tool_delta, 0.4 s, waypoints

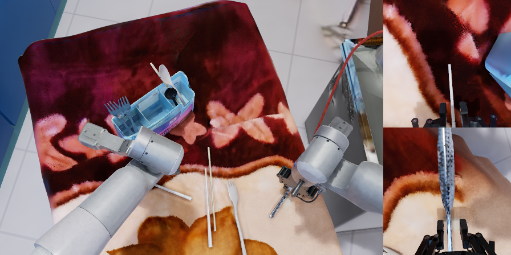R 224 1048 245, 1 100 1, 81 0 -59, 21. L -115 1048 274, -22 97 9, 38 0 92, 17. Camera 1097, 0 94 35, 100 0 0

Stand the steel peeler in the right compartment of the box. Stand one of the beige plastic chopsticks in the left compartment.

R498497529500500500499 L494499528501500498501
